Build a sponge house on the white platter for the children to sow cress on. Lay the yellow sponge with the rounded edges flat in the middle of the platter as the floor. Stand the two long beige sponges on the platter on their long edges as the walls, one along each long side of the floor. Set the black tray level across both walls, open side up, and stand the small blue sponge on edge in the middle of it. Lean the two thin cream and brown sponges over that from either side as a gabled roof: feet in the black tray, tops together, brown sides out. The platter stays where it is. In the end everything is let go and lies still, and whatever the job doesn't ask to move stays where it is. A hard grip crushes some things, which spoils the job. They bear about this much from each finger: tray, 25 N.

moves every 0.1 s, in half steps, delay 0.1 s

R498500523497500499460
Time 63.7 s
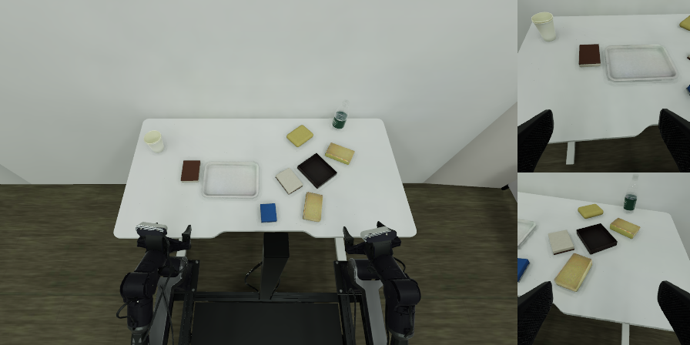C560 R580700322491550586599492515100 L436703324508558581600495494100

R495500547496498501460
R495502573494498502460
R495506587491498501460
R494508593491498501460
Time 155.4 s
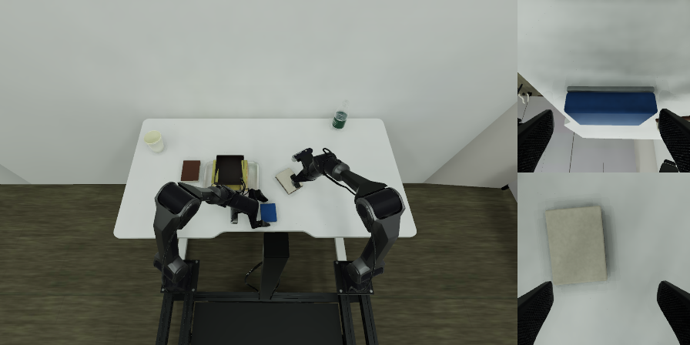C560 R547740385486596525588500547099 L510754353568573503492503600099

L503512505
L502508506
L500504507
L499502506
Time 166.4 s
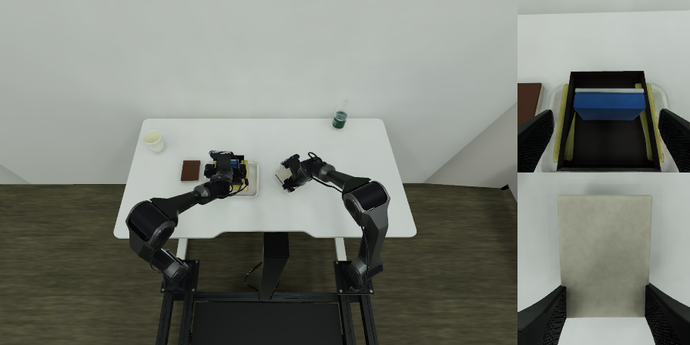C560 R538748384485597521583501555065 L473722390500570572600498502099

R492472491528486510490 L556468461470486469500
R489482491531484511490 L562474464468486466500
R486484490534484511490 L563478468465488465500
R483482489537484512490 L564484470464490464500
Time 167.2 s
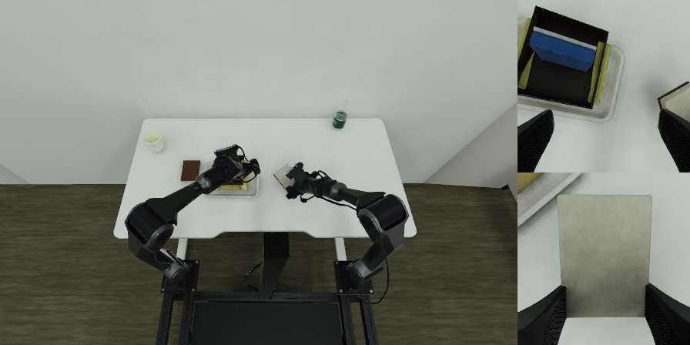C560 R536743379471583547575489565065 L488715379516589543593471525099

R481478486538488511490 L558484483464492464500
R480478484538488511490 L558484483464492464500
R481476482539486508490 L556484487464492464500
R483474482539488508490 L556482490464490464500
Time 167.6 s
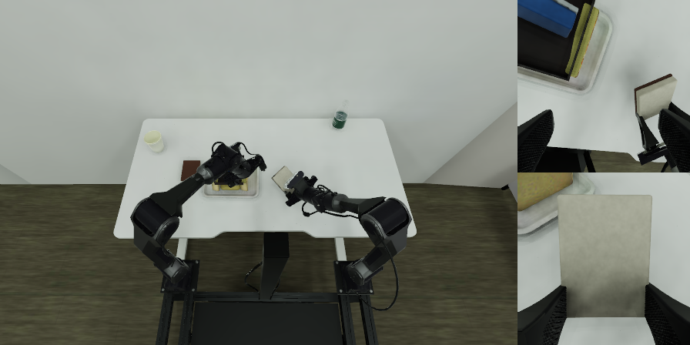C560 R534742376464571560571480567065 L496714376530592524585463538099

R482472481539488508490 L557482491464490464500
R482470481539490508490 L557480491464492464500
R484470479539490508490 L559482492464492464500
R487474480536492507490 L558484493468494466500
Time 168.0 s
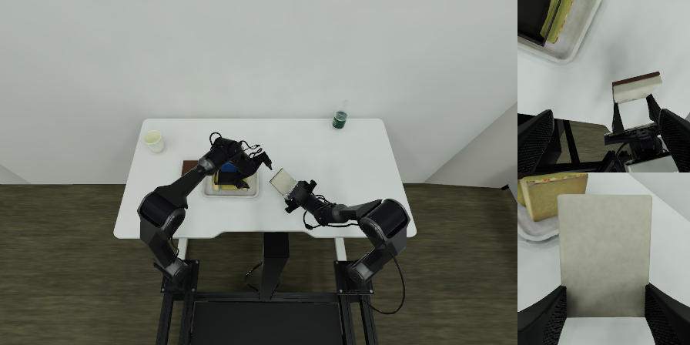C560 R532739372457557570568469567065 L504713373545589507575458552099

R491482482527494504490 L545486496478494474500
R493486486521494503490 L537494502488496482500
R495490489516496502490 L530500506494498487500
R495492489513496501490 L527502508497498488500
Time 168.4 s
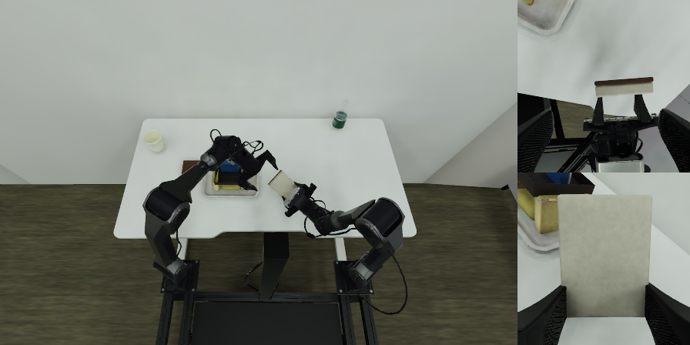C560 R530736370453545576566460564065 L509714371554584496568458560099

R496492491511496502490 L526502507498498489500
R498494489511496502490 L527500508501498490500
R498494489511496502490 L525502510501498490500
R495494489510496501490 L527504508501498490500
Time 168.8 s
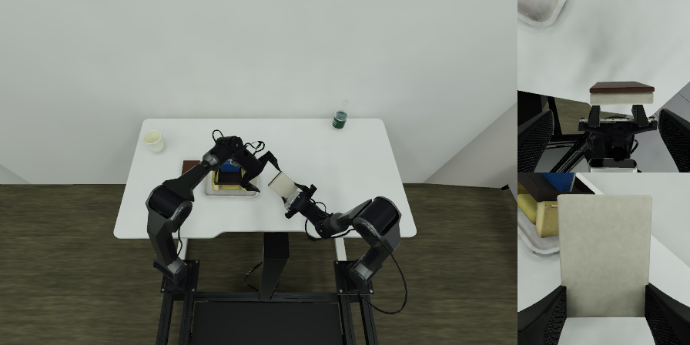C560 R530735369452540578566457562065 L511715371556582494567459562099

R496494491507496500490 L524502508502498492500
R497498492 L521498506503498493500
R498500494 L516496506503498493500
R498500497 L513496506503498493500
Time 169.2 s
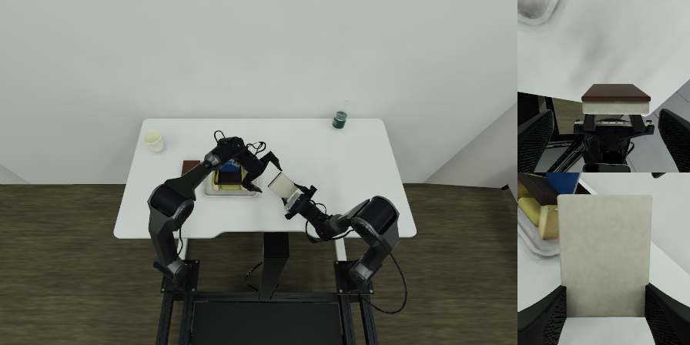C560 R530734368451537579565455562065 L513716371558581493566458562099

L513496506
L512496507
L511496505
L507498503
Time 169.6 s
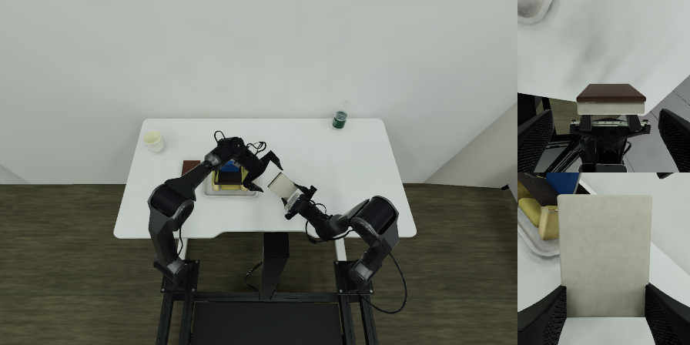C560 R530734368451537579565455562065 L514716372559580495565456562099

hold
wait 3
L505500497
L511502495502500503500
L512504497
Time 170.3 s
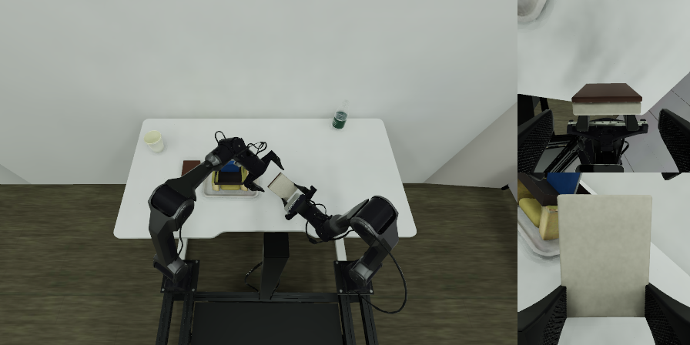C560 R530734368450537579564455562065 L515716372560580495565455562099

L511508498
L507510503
L505510504
L505512504
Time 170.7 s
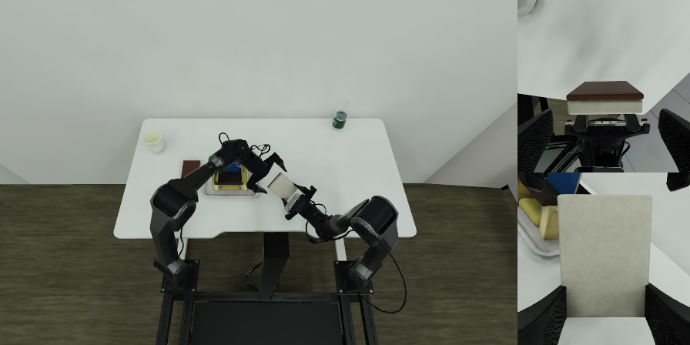C560 R530734368450537579564455562065 L518717371560580495565455561099

L507514503
L504514502
L506516501
L506516501
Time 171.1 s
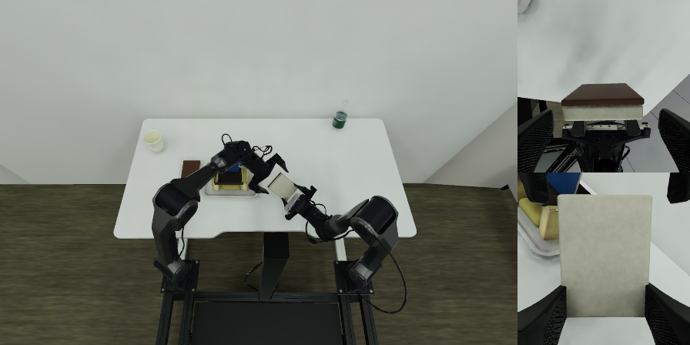C560 R530734368450537579564455562065 L519719371560580495565455561099

L506516501
L504516499
L506516501
L504516499
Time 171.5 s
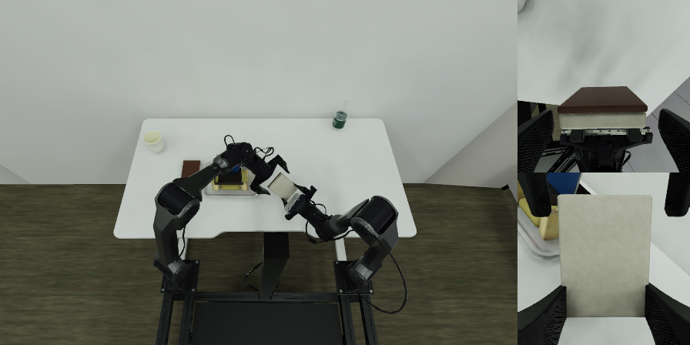C560 R530734368450537579564455562065 L521721371559580496565455561099

L506516498
L509516499
L509514499
L504508499
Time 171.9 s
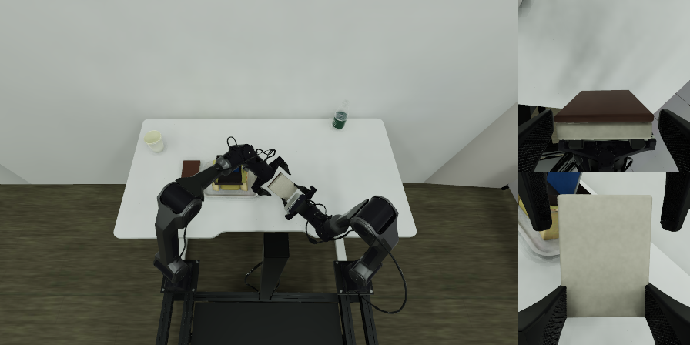C560 R530734368450537579564455562065 L522723371559581496565456561099

hold
hold
hold
L499500498500498500460
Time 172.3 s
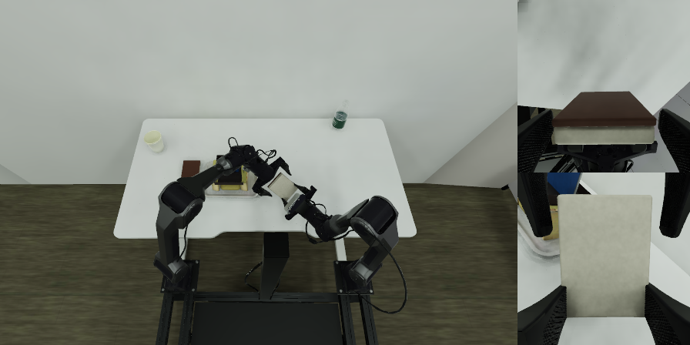C560 R530734368450537579564455562065 L522724371559581496565456561099

L499500498500498500460
L499500498500498500460
L500498500500500500460
L500498500500500500460
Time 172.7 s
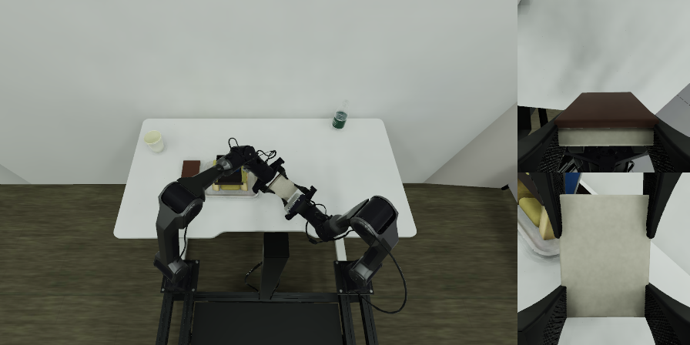C560 R530734368451537579564455562065 L522725371559581496565456562065

L500498500500500500460
L498498501500500500460
hold
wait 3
R500500500500500500536
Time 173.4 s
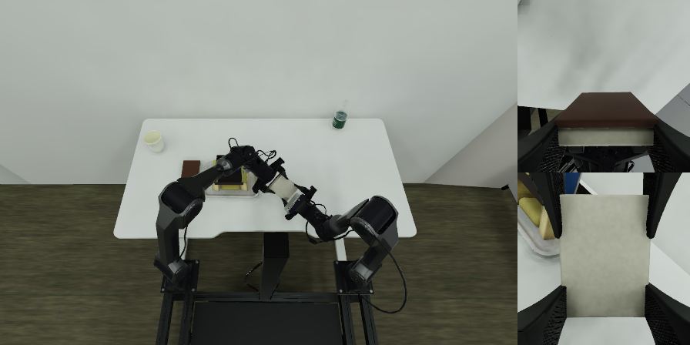C560 R530734368451537579565455562065 L522725371559581496565456562065

R500500500500500500536
R500500500500500500529
R500500500500500500509
hold
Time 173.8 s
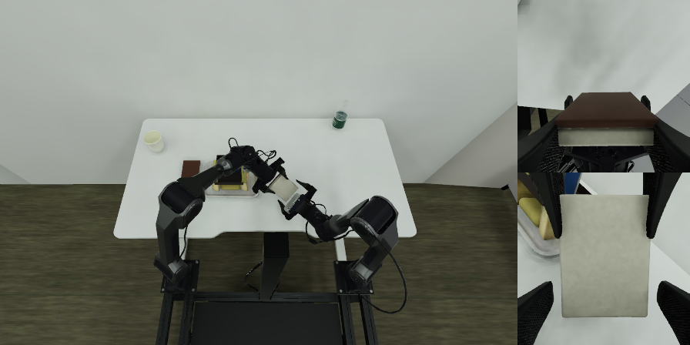C560 R530734368451537579565455562099 L522725371559581496565456562065

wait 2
R503496493 L493502512
R507494488 L487506523
R513488477 L474494544516504502490
R517484472 L463484560528510506490
R522484471 L457476569538516511490
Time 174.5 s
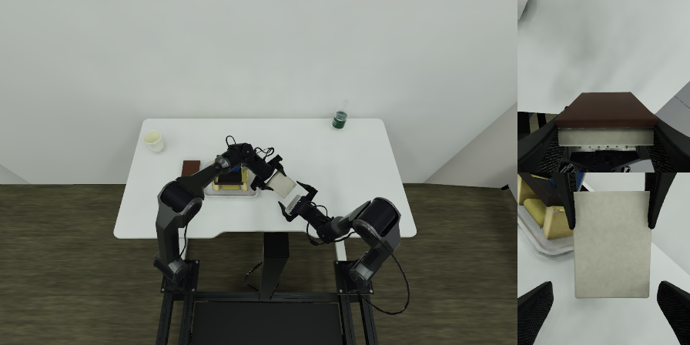C560 R531733365450537578564455562099 L520724375559581499565454560065

R522488471 L452468572543520515490
R516494480 L465478549531514511490
R514496486 L464474548532514512490
R514496488497504499500 L460470555536516515490
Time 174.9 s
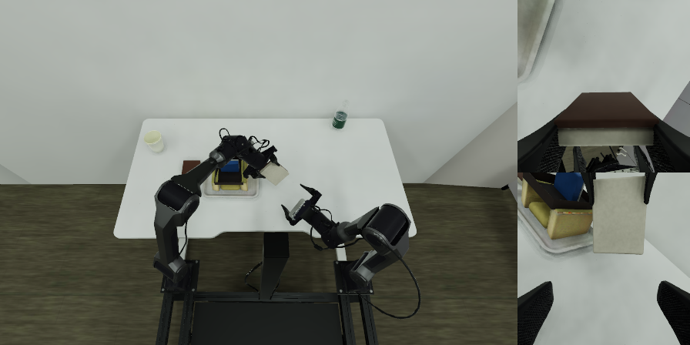C560 R533731361450536579564455562099 L513720385555583509572448545065

R515498490 L452464568544518519490
R514498493494504499500 L445460572545518521490
R511500495 L459472551532512515490
R511502498494502499500 L459474546531512518490
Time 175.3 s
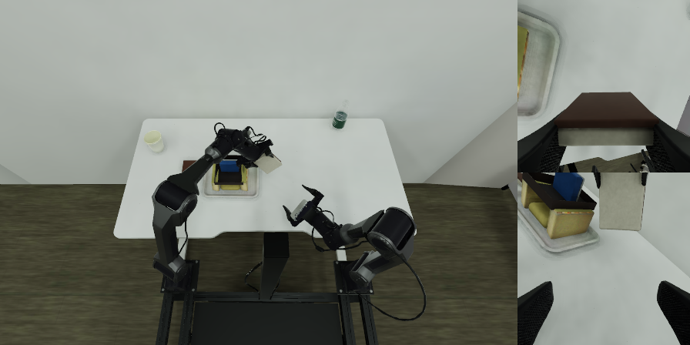C560 R534730360450536579565456562099 L507714394549585521580447528065

R512502499494504499500 L452472551534512523490
R513500501494504499500 L442468553537512531490
R517500503492506498500 L433466554538512535490
R518500509490508499500 L423472544534510540490
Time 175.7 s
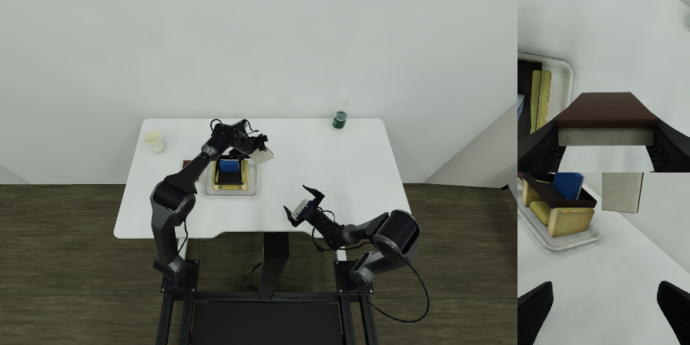C560 R535730360451538578565457562099 L500711401540586531588454514065

R517498515487508499500 L418478532530508542490
R517496522488510501500 L412490515524506547490
R514494522488510501500 L412500501519504547490
R508494516491506501500 L433508496512502536490
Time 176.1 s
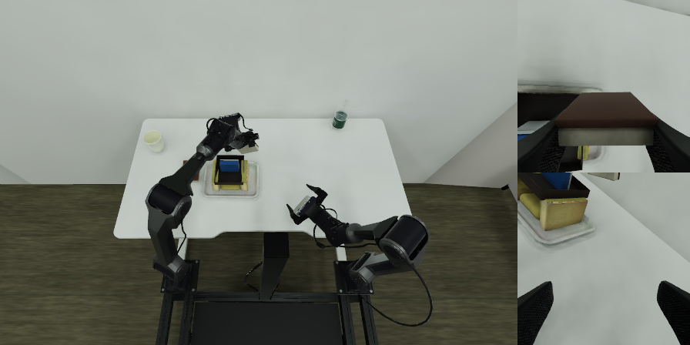C560 R538730362455544578568461562099 L487707406522587544596474504065

R507494514493506500500 L446512490507502529490
R505494516494506502500 L456514488507500524490
R505492516494504502500 L461514488505500523490
R507492514494504502500 L467512490505502518490
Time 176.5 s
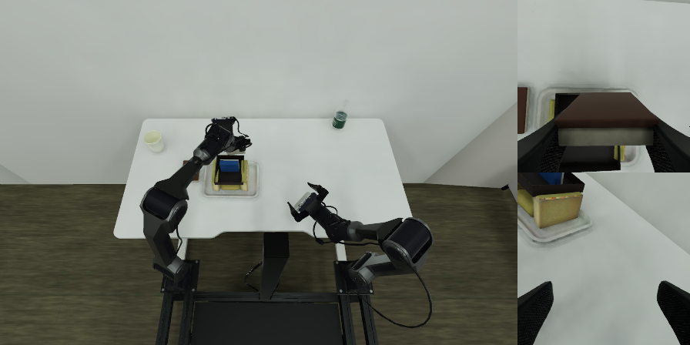C560 R540730363457547577570463561099 L477709404508588547599490503065

R504492509 L482506495505502511490
R501492509 L490510499504502507490
R501492509498502501500 L496512501505502504490
R501490512497502502500 L496514501505502504490
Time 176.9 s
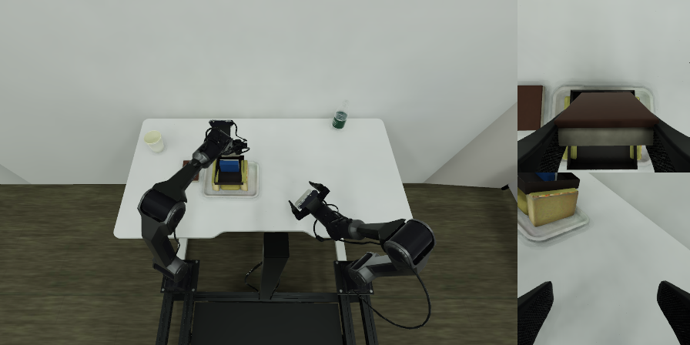C560 R541730365459549577571465561099 L473710402502588547600496503065

R501490512 L496516501505502504490
R503490512497504502500 L498514501505502504490
R502490511 L498514501505502504490
R501490509 L499508503
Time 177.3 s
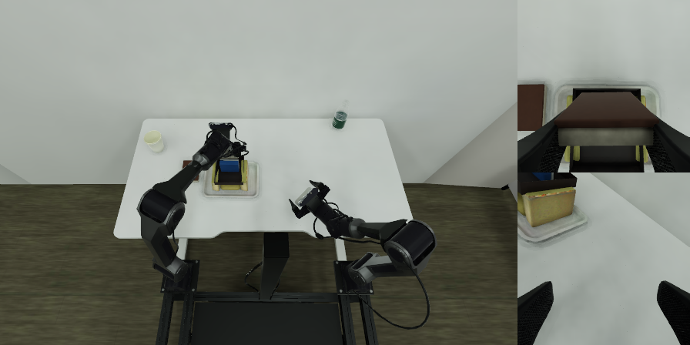C560 R541730366459551576572466561099 L472713402500588548600498503065

R502492506 L502504503
R502492506 L504500502
R502492506 L504500502
R501492504 L504500502
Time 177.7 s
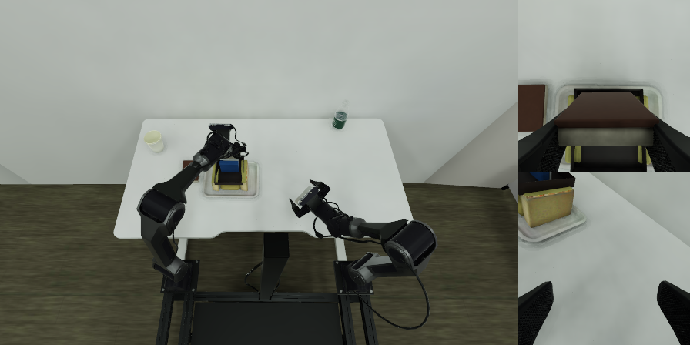C560 R541729366460551576572467560099 L472714402500588548600499503065

R499496503 L504500502
hold
hold
hold
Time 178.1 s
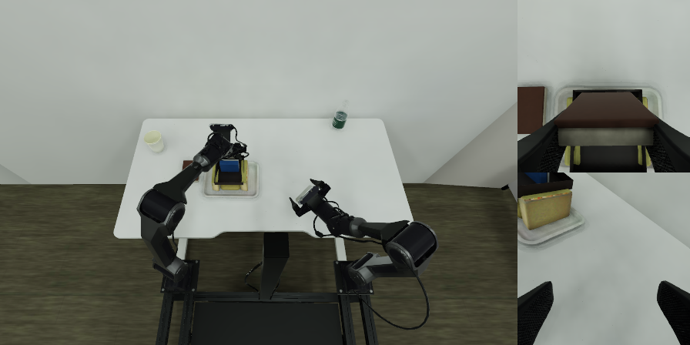C560 R541729367460550576573467560099 L472714402500587549600499502065

hold
L502506499
L505510497
L505512497
L503514498
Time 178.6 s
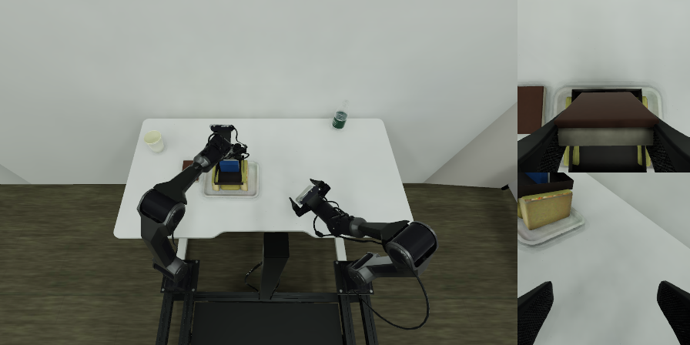C560 R541729367460550576573467560099 L473715402500587550600499502065

L503516501
L503514501
L501516502
L500520500
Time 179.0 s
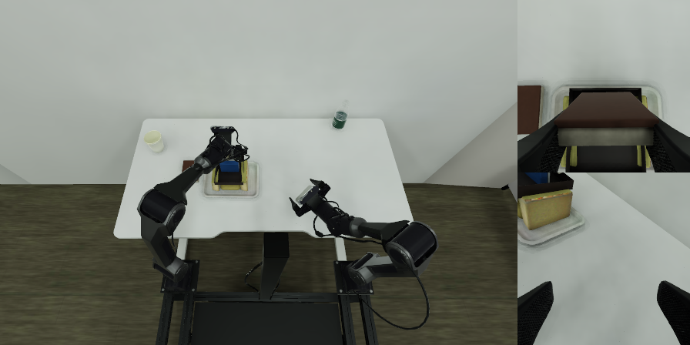C560 R541729367460550576573467560099 L473716402500587550600499502065

L500520500
L501522502
L501524502
L501524502
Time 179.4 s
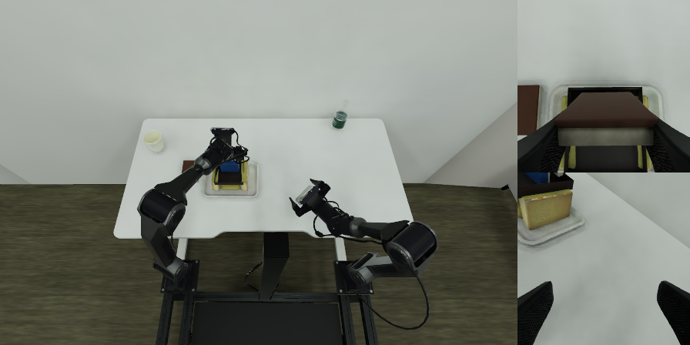C560 R541729367460550576573467560099 L473718402500586551600498502065

L500526500
L500526500
L500524500
L499520503
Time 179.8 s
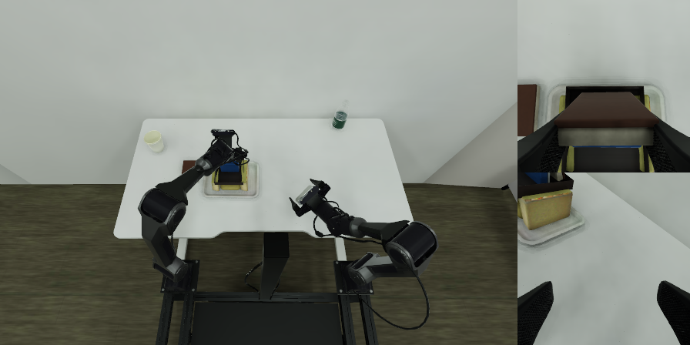C560 R541729367460550576573467560099 L473720401500586551600498502065

L499516503
L500512500
L498512501
L498512501
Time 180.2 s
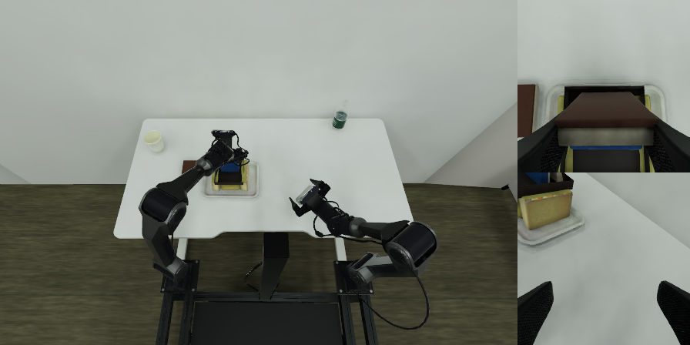C560 R541729367460550576573467560099 L473721402501586551600498502065

L498510501
L500506500
hold
hold
